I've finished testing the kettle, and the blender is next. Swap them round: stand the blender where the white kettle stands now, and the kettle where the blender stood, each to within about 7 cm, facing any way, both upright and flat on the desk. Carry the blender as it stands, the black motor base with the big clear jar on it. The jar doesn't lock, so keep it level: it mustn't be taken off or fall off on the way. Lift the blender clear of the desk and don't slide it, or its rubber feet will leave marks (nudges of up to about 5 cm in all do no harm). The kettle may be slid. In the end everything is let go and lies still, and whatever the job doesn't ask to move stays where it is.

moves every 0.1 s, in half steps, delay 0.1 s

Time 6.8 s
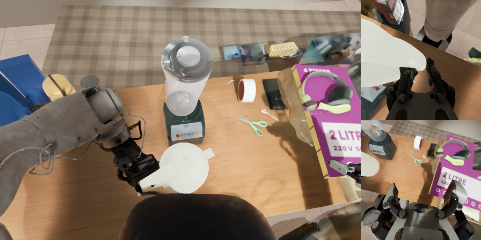C563 R610646304472559576593499536121e620620179 L478672284546566440420502441022e421583264

L398502467496462496490
L400502467496462496490
L400500467496460496490e425488417
L400500469496460496490e436490414
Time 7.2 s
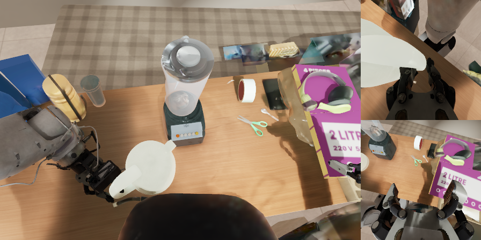C563 R610646304472559576593499536121e620620179 L458672279563563454438503421023e402581250

L400502469496460496490
L398502467498460496490
L398502467498460496490
L400500469496460496490
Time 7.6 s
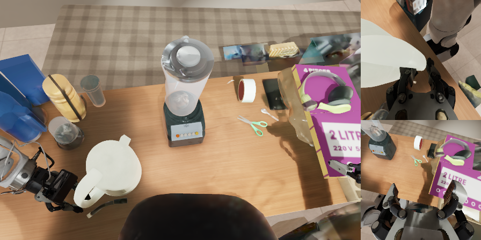C563 R610646304472559576593499536121e620620179 L438672273575560473463503407022e391580233

L402500469496462496490
L398502469498460496490
L412514474498466496490
L423528477496472498490
